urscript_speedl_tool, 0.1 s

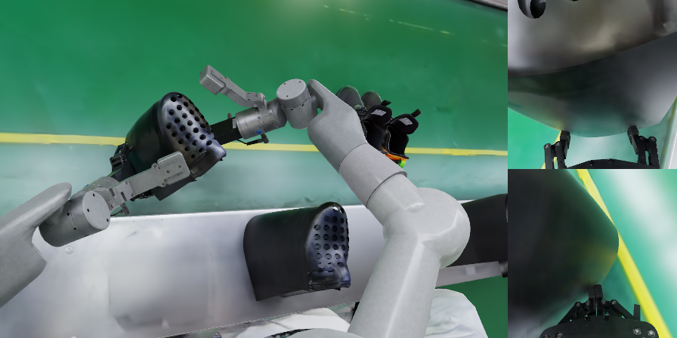R 313 874 379, -66 72 -22, 16 42 90, 0. L 231 868 318, 51 62 60, 60 24 -76, 70. Camera 926, 46 82 34, 87 -49 0

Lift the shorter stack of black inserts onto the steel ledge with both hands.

speedl(in_tool([-0.011, -0.055, 0.023, 0.02, -0.04, 0.06]), a=5) # right
rq_move(255) # right
speedl(in_tool([-0.024, 0.034, -0.042, -0.02, 0.07, 0.07]), a=5) # left
rq_move(0) # left
